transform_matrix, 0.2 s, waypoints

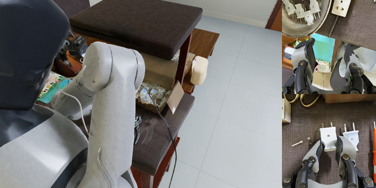R 375 39 36, 71 -7 -70, -11 -99 -1, 27. L 458 285 151, 29 -22 -93, -95 -15 -26, 53. Camera -81 -367 714, 62 33 -71, 47 -88 0
right matrix: 0.698 -0.107 0.708 0.375 -0.081 -0.994 -0.071 0.039 0.711 -0.007 -0.703 0.036; gripper: 0.027
left matrix: 0.083 -0.953 0.291 0.458 -0.963 -0.152 -0.224 0.285 0.258 -0.261 -0.930 0.151; gripper: 0.053

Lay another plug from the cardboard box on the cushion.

right matrix: 0.704 -0.109 0.702 0.373 -0.087 -0.994 -0.068 0.042 0.705 -0.013 -0.709 0.027; gripper: 0.015
left matrix: 0.081 -0.953 0.291 0.458 -0.963 -0.151 -0.224 0.285 0.258 -0.262 -0.930 0.151
